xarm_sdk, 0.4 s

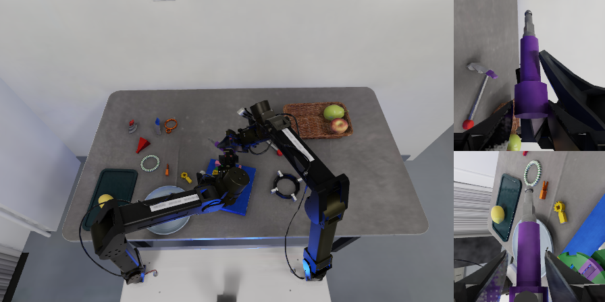R 365 -8 241, 3 82 -57, 22 -56 -80, 33. L 328 -31 250, 94 -7 -32, 32 2 95, 30. Camera -121 -34 986, 53 2 -85, -1 -100 -3
right.set_servo_cartesian([364.7, -7.7, 240.6, -125.5, -11.3, 5.9])
right.set_gripper_position(334)
left.set_servo_cartesian([327.7, -31.3, 249.7, 108.6, 2.6, 86.4])
left.set_gripper_position(298)

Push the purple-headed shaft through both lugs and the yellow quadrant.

right.set_servo_cartesian([367.0, -7.1, 237.2, -125.5, -11.3, 5.4])
right.set_gripper_position(0)
left.set_servo_cartesian([327.3, -31.2, 250.1, 108.6, 2.6, 86.4])
left.set_gripper_position(0)
